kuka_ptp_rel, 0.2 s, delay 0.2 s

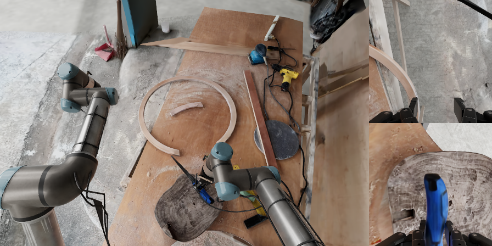R joints 101 -87 118 -114 -77 -33, 380 -40 123, -18 20 -96, -65 71 27, 32. L joints 97 -53 64 -118 -102 23, 795 479 222, 31 -17 -94, 32 95 -7, 57. Camera 82 14 1151, 53 4 -84, 7 -100 0

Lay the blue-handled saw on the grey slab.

R: PTP_REL {A1 0.89, A2 1.16, A3 2.07, A4 -3.43, A5 0.09, A6 0.91}
R: GRIP(0.3)
L: GRIP(57.6)
